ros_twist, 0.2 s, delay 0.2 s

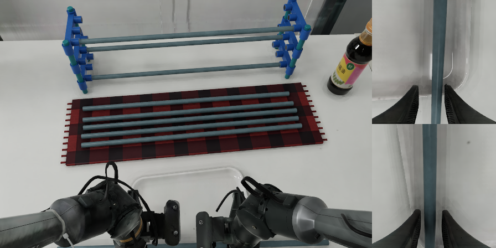R 160 -101 25, 0 5 -100, 100 -1 0, 23. L 165 97 34, 0 -4 -100, -100 -1 0, 30. Camera 11 12 717, 54 -3 -84, -3 -100 1

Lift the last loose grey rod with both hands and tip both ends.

right_twist: {linear: {x: 0.001, y: -0.005, z: -0.002}, angular: {x: -0.01, y: 0.03, z: 0.06}}
right_gripper: {position: 0.024}
left_twist: {linear: {x: -0.001, y: 0.003, z: -0.001}, angular: {x: 0.02, y: 0.00, z: 0.01}}
left_gripper: {position: 0.020}
